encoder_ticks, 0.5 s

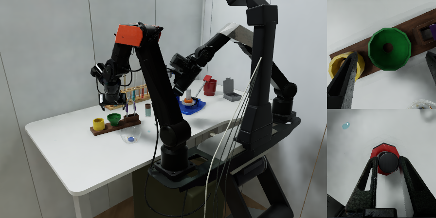R joints 62 132 -94 17 -15 14, 287 116 114, 43 37 -82, 66 -75 1, 23. L joints 9 112 -54 -3 -20 30, 399 330 95, 52 -25 -81, -46 -89 -2, 75. Camera -496 756 501, 73 -57 -39, -61 -79 0
2753,3546,976,2245,1872,2205,23,2148,3317,1438,2009,1817,2395,75

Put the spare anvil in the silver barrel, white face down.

2755,3554,969,2234,1875,2199,16,2148,3317,1438,2009,1817,2395,76
